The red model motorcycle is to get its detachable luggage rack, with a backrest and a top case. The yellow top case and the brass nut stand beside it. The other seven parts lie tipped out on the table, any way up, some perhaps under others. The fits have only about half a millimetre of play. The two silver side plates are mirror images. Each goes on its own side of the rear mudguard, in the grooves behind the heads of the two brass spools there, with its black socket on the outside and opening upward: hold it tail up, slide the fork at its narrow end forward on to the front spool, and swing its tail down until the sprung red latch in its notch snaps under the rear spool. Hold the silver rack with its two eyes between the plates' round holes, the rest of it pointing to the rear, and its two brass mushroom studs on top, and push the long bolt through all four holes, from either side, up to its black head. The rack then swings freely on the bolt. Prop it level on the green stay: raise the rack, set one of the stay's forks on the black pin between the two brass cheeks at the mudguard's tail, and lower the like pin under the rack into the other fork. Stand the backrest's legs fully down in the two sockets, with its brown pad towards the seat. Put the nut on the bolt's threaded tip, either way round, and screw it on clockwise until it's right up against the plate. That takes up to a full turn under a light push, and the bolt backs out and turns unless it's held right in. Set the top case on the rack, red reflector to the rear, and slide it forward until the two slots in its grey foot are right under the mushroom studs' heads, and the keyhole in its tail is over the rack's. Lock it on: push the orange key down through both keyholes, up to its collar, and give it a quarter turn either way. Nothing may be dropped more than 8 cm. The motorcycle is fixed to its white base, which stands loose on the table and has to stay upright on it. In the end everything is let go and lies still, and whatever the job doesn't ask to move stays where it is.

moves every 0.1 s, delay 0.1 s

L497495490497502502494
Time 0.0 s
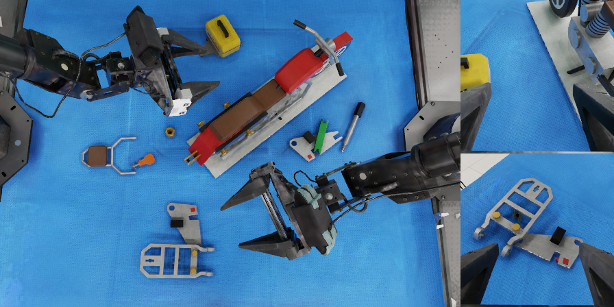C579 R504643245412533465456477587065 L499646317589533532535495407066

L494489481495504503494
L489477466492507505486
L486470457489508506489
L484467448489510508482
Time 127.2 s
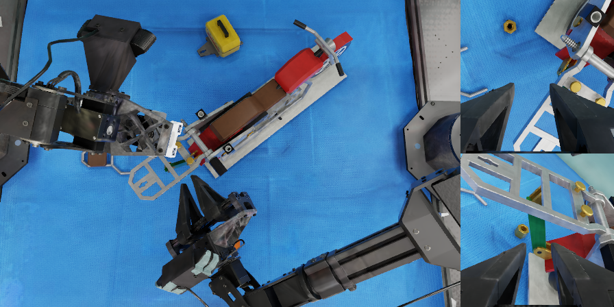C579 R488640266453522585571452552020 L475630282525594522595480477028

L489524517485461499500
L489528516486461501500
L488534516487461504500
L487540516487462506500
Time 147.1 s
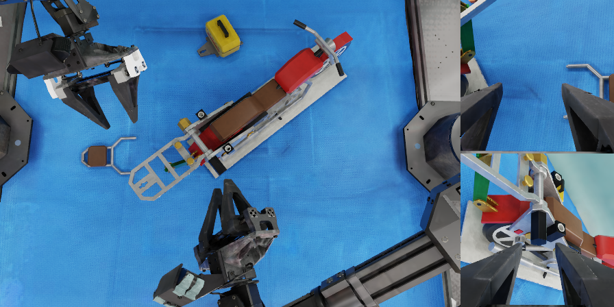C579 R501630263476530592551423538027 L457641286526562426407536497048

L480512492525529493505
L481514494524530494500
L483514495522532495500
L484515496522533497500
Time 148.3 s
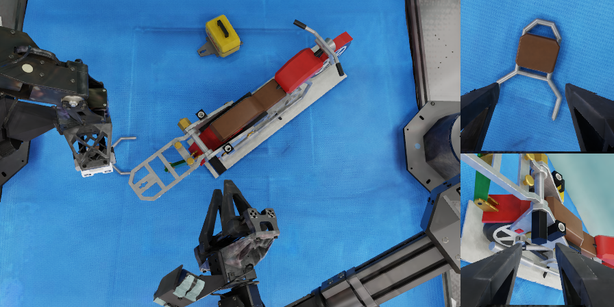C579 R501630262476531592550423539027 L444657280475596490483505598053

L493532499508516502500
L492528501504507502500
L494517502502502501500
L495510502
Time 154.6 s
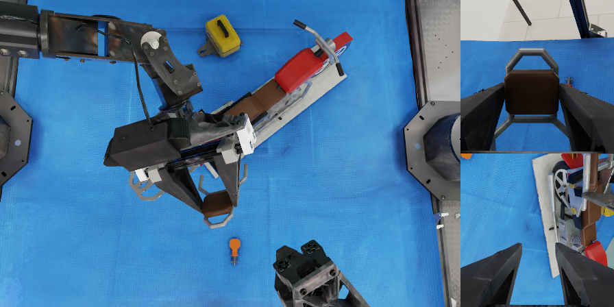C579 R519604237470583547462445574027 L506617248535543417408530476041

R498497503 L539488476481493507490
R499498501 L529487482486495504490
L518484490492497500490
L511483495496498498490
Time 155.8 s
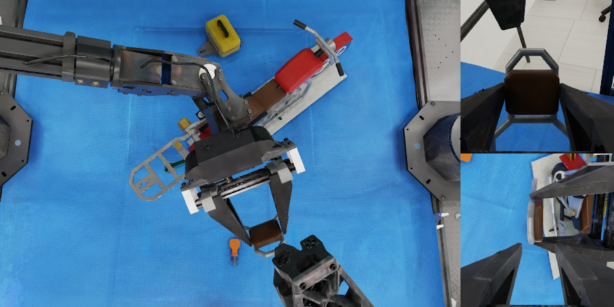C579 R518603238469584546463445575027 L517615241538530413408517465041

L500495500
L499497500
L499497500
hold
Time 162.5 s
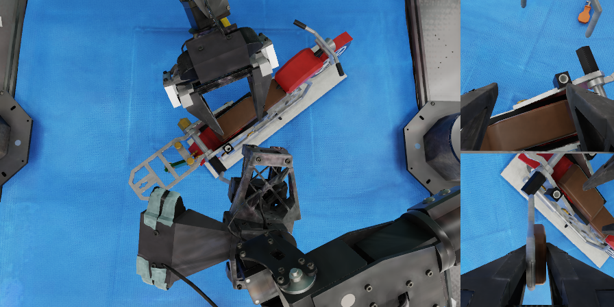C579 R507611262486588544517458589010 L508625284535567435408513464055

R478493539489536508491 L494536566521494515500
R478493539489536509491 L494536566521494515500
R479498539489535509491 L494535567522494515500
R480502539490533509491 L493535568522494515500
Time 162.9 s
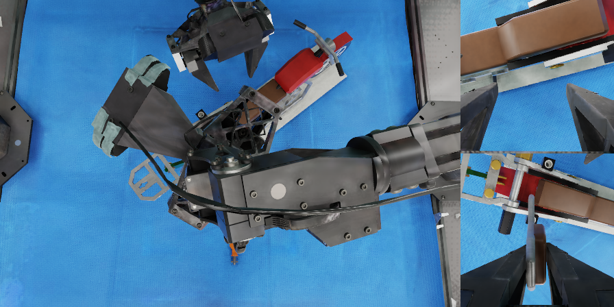C579 R500608277495593536564475573010 L506637309524588460408507460055

R487510526493521505491 L493534567522493515500
R493516512497509503491 L492534568522493515500
R496513500 L493531562520494513500
R498508497 L493529557518494512500
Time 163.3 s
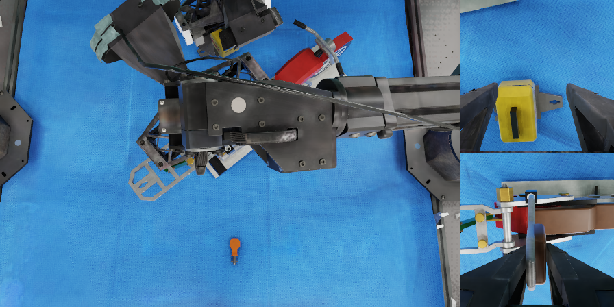C579 R497611285497595532578482560010 L504645328512598482411503455055

R500502496 L495522543514495509500
R500501496 L495517532510496507500
R500500496 L497511519506498504500
R500500496 L498508511503499503500
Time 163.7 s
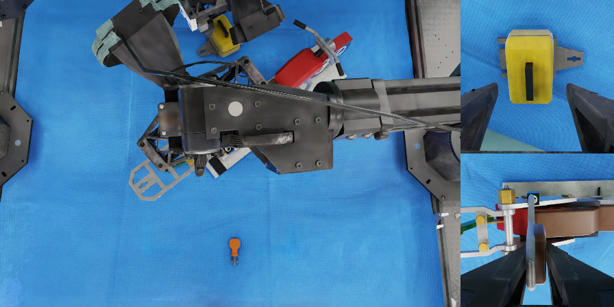C579 R497613285497595532578483560010 L502651342503600498413501451055

R500500497 L499506507
R500500498 L499505506
L499505505
L498505505
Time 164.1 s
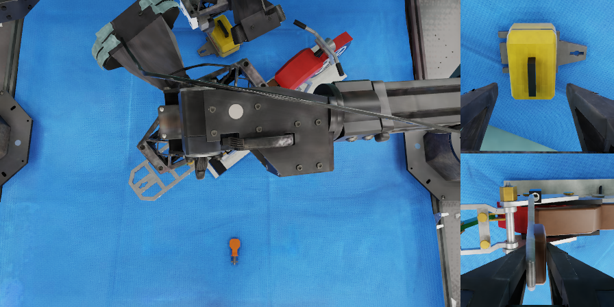C579 R497613284497595532578483560010 L502652342502600499413501452055

L499504504
L499503503
L500501502
hold
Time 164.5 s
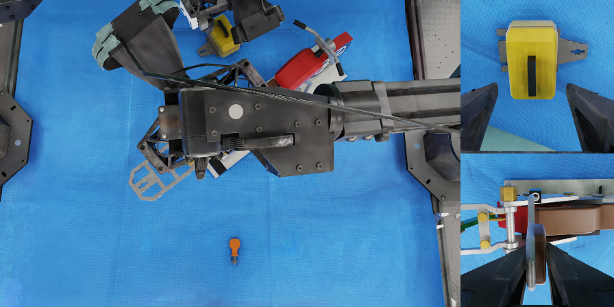C579 R497613284497595532578483560010 L502653343501600499413500451055

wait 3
R501503500501500498491
R502506499502500497491
R502507499503500497491
R501507499502500498491
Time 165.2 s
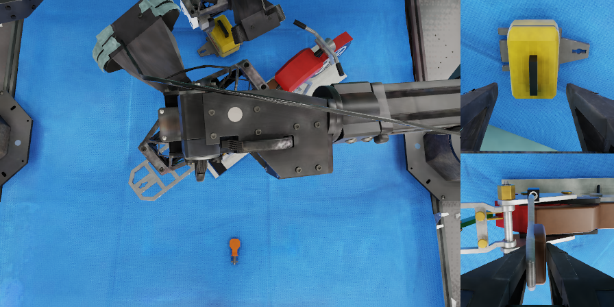C579 R497613284498594533577481560010 L502653343501600499413501451055

R500506500
R500506501
R500505501
R500505501
R500504501
R500504501
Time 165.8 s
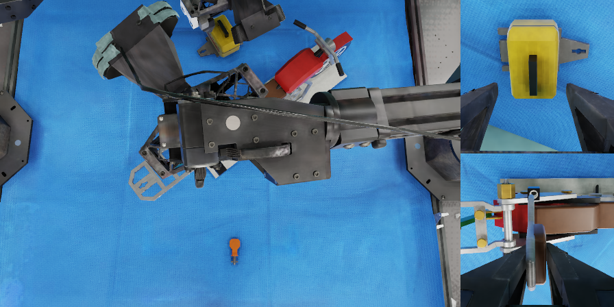C579 R497614284499594534577480561010 L502653343501600499413501451055

R500503501
hold
hold
hold
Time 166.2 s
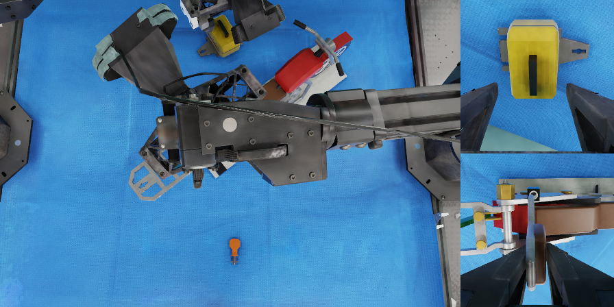C579 R497615284499594534577479560010 L502653343501600499413501451055

R501499502
R501499504
R501499503
R500499503
R500498503
R500498503
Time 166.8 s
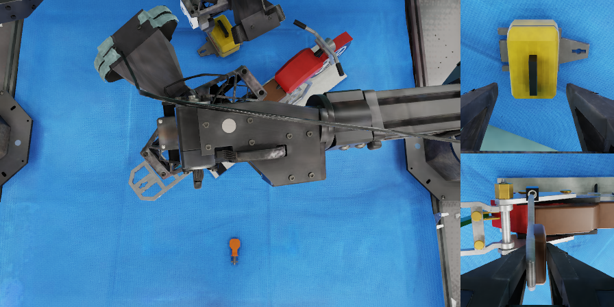C579 R497615284500594534577478560010 L502653343501600499413501451055

R500497502
R500497502
R500497502
R500497502
R500497502
R500497501
R500497500
R500497500
R500497500
R500497500
hold
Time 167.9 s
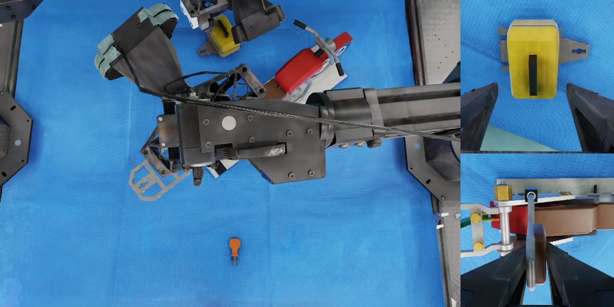C579 R497615284500594534577478560010 L502653343501600499413501451055

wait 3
R500503499
R501506499
R502507499
R502510500
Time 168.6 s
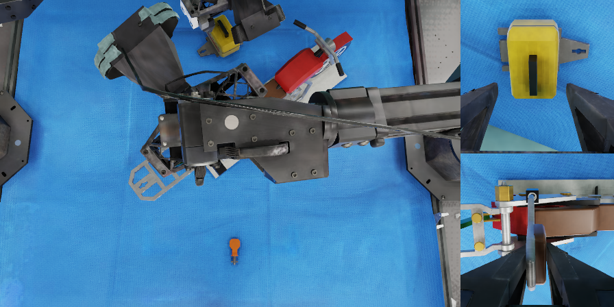C579 R497615284499594534577479561010 L502653343501600499413501451055

R503510500
R502510500
R502511500
R502514500
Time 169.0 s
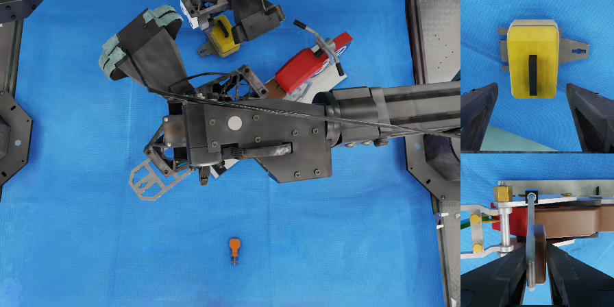C579 R498616285498594534577480560010 L502653343501600499413501451055

R502514500
R502517501
R502519502
R502516501
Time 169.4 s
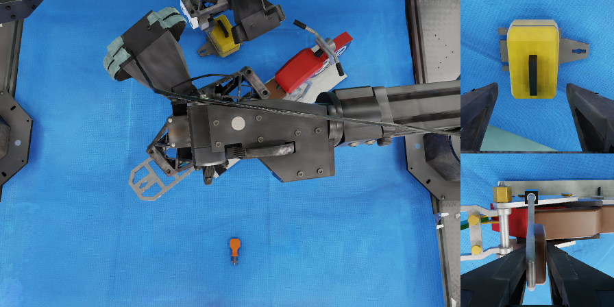C579 R498619285498594534577480560010 L502653343501600499413501451055

R501511501
R501509501
R501508501
R501508501
R501508501
R501507501
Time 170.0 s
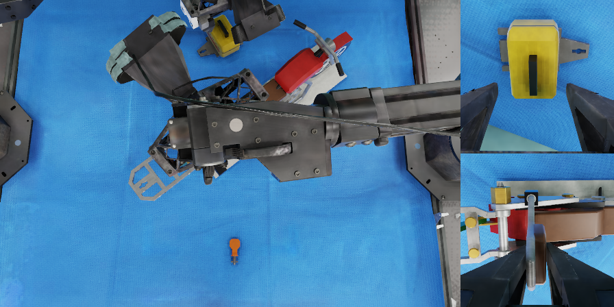C579 R498620285498594534577480560010 L502653343501600499413501451055

R501506500
R501505500
R501505500
R501505500
R500500500500500500491
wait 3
R500501500500500500517 L499500500
R500501500500500500517 L499500501
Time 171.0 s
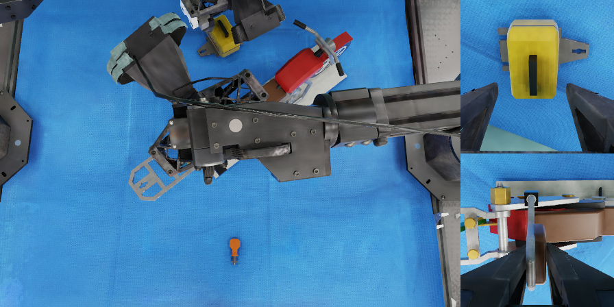C579 R498620285498594534577480560012 L502653343501600499413501451055

R500501500500500500513
hold
R500489495
R500478490
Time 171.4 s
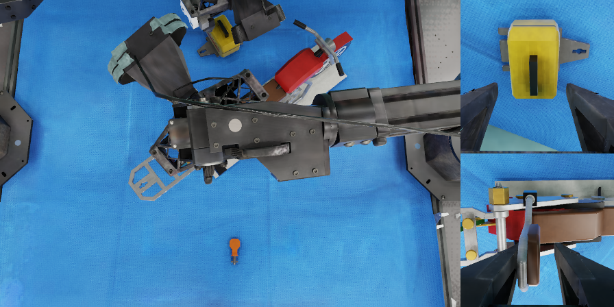C579 R499620285499594534577479560025 L502653343501600499413501451055

R502478476499503502500
R505485463498506504500
R504491466498504504500
R505502466497505505500
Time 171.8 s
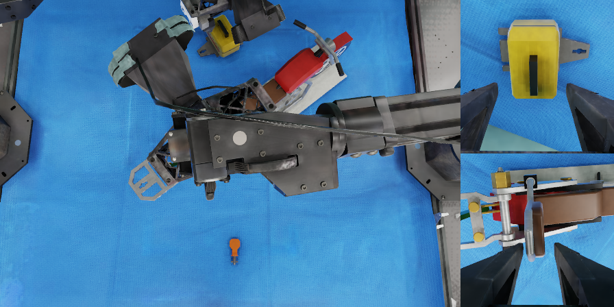C579 R500616279500594533581480555025 L502653343501600499413501451055

R506510467496509506500
R509515463496511506500
R508507469497506505500
R508507470497506505500
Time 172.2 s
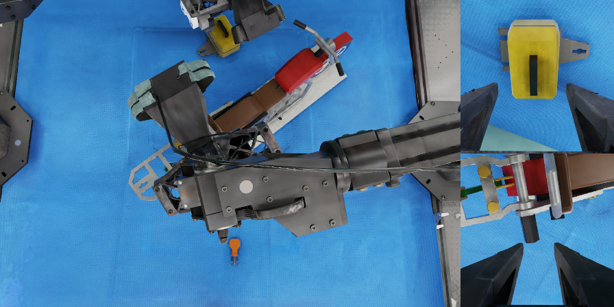C579 R502623268500595530588486545025 L502653343501600499413501451055

R508510469496509506500
R509515464495510506500
R508508471496506504500
R507509471497506504500
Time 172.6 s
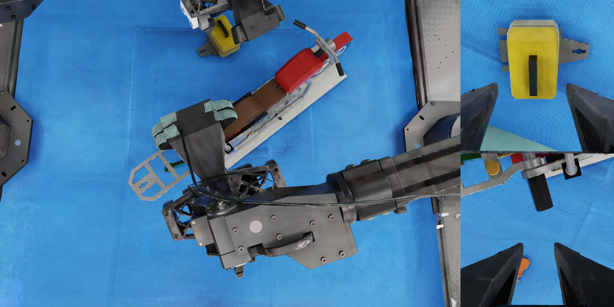C579 R505630258499597526593492535025 L502653343501600499413501451055

R507514471497509504500
R508520466496510504500
R507516473497506502500
R507520473497506501500
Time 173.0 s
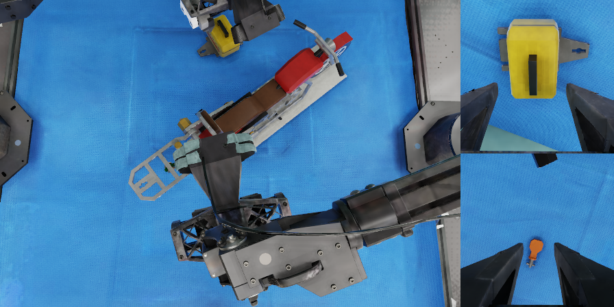C579 R507635249497597523597497524025 L502653344501600499413500451055

R507525472497508501500
R507530469497510501500
R506522474498506500500
R506522474498506500500
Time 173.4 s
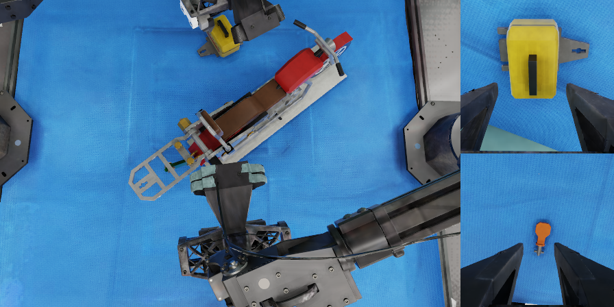C579 R508644241498598520599499513025 L502653344501600499413500451055

R505526474498508500500
R505529472498509501500
R505522476499505501500
R505520483499503500500
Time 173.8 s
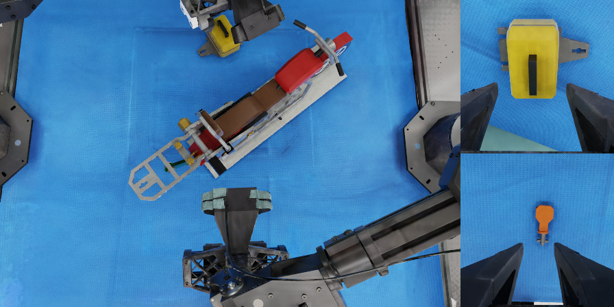C579 R509653234499598518600500502025 L502653344501600499413500451055

R503519490499503500500
R503520493499503500500
R503517493
R503513493499501500500
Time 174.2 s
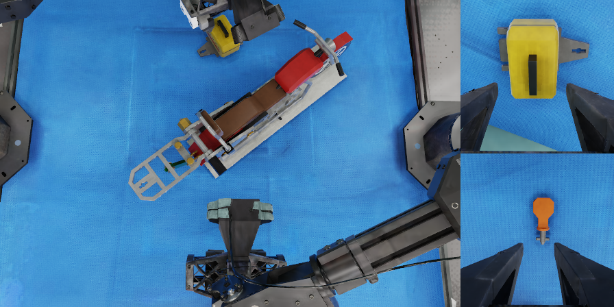C579 R509659232500598517600501498025 L502653344501600499413500451055

R503508493
R504507494
R504507495
R504508495
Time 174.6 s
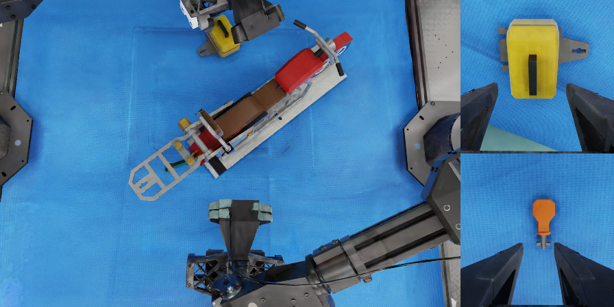C579 R509662232500599517600501497025 L502653344501600499413500451055

R504508495
R505508495
R505506495
R504502495
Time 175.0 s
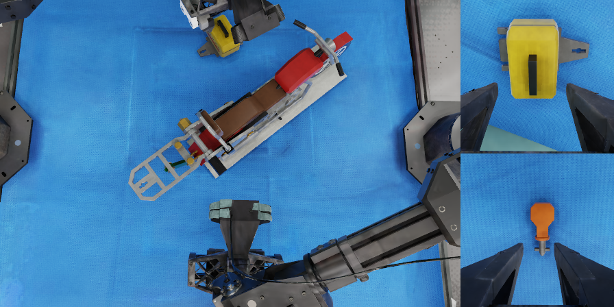C579 R509665232500599517600501497025 L502653344501600499413500451055

R503500495
R503500495
R503500495
R503499495
R503499496
R502500498
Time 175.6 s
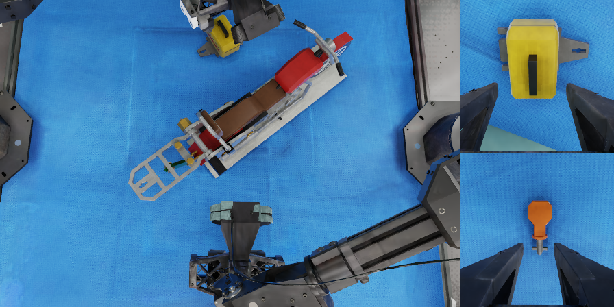C579 R510665231500599517600500498025 L502653344501600499413500451055

hold
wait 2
R499504503500501500500 L500511499499500499500
R497507505 L499520498
R497508506500502500500 L498520498498501500500
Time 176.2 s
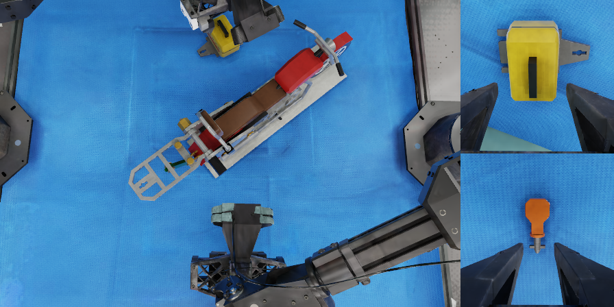C579 R510666231500599517600500498025 L502655343502600499413501451055

R497508507 L499520499
R498508506 L499521499
R497507506 L498522499
R497506506 L498520498
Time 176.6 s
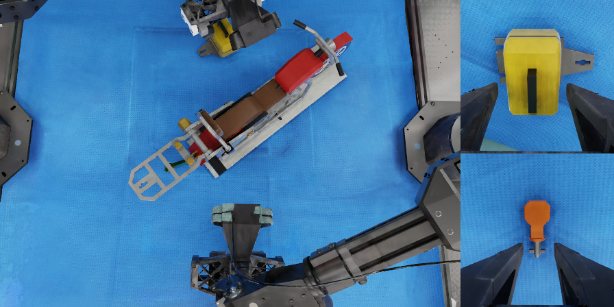C579 R510668231500599517600500498025 L502659343503600498413502451055

R497505506 L498518499
R497504506 L498515498
R498503505 L499514499
R499503504 L499515499
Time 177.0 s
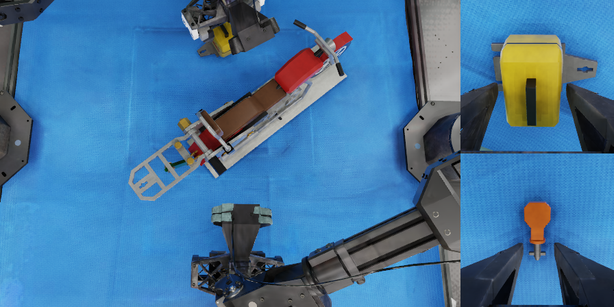C579 R510669231500599517600500498025 L502662343503600498413502451055

R499503503 L499517500500500501500
R499502502500500500500 L499514500
R499502502 L498512499
R499501502 L498509499
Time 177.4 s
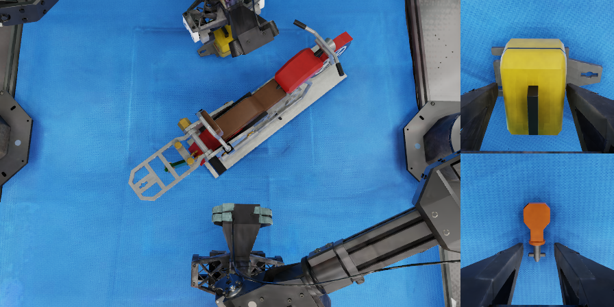C579 R510669231500599517600500497025 L502664344504600499413503451055

R499501502 L498509499
R499501502 L498507499
R499501502 L499503499
R499501502
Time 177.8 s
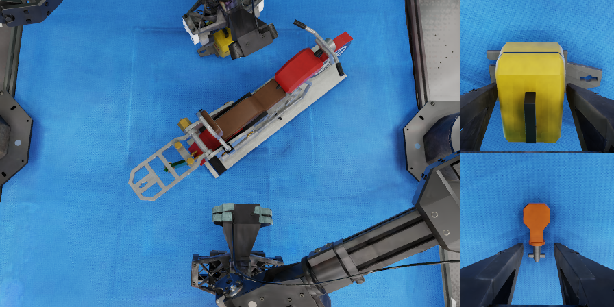C579 R510669231500599517600500497025 L502666343502600498413501451055

R499500502
hold
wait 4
R500500500500500500475 L500500500500500500460
R500500500500500500475 L500500500500500500460
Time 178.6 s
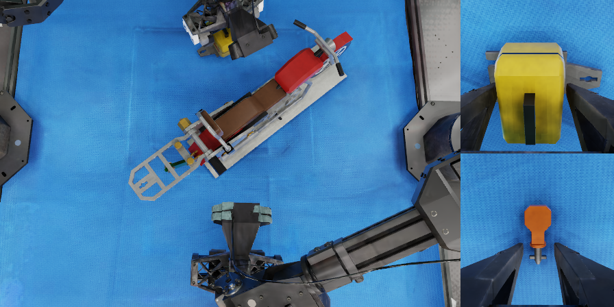C579 R510670231500599517600500497019 L502666343502600498413501451050

R500500500500500500487 L500500500500500500460
R500500500500500500489 L500500500500500500460
R500500500500500500489 L500500500500500500460
R500500500500500500489
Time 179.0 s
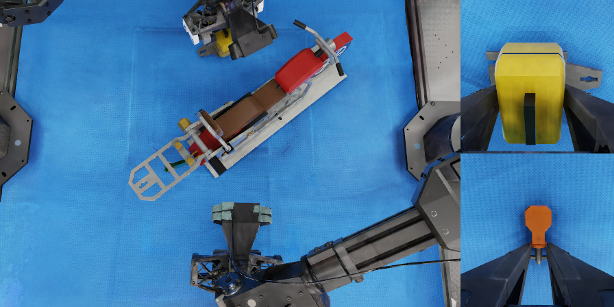C579 R510670231500599517600500497012 L502666343502600498413501451045

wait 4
R500490500 L500489500
R500480500 L500478500
R499461500503496503490 L497461493500499500490
R495444498504492506490 L497445487501498499490
R491434498511484511490 L491440472501497498490
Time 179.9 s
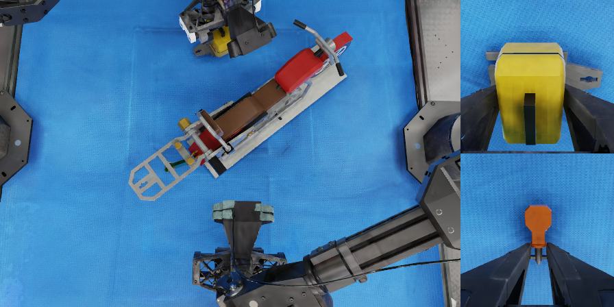C579 R511663234501598521600499500012 L499660342499600497414497450045

R491433497516476515490 L483446458501496499490
R492435496521473516490 L477453448500496500490
R492437497523473516490 L475457446500497500490
R494440501525475515490 L473459447501497499490
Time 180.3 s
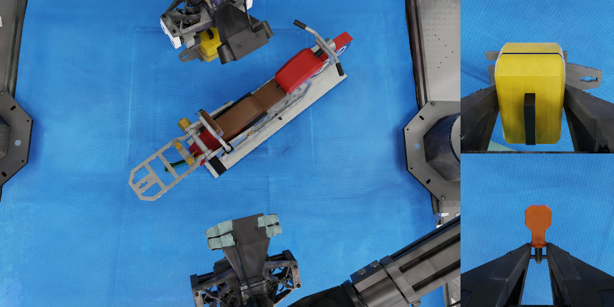C579 R508643235477589540595510531012 L492644326498600497417496445045

R494441503526476515490 L473460448501498498490
R494439503528477515490 L475461446501499496490
R494438503529478515490 L476462446501499496490
R494437502530480514490 L476465444501500495490
